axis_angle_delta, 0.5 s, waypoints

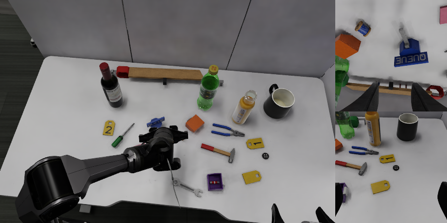R 115 -312 246, 88 3 -48, 4 -100 1, 99. L 331 44 141, 60 6 -80, -17 98 -6, 35. Camera -4 -7 938, 46 5 -89, 12 -99 0

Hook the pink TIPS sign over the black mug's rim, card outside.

right position: 0.0 0.0 0.0; rotation: -0.77 -0.52 -0.36 0.1
left position: -4.5 7.8 -6.9; rotation: -0.10 0.70 0.71 24.0; gripper: 3.4
